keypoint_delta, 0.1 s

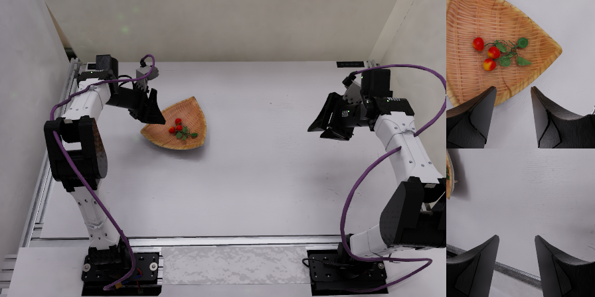R 262 775 518, -43 76 49, 84 53 -10, 45. L -201 829 604, 75 61 24, 57 -42 -71, 46. Camera 963, 0 86 51, 100 1 0

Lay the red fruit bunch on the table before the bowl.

R542508488506513493519509490 L517524504489519465488523476
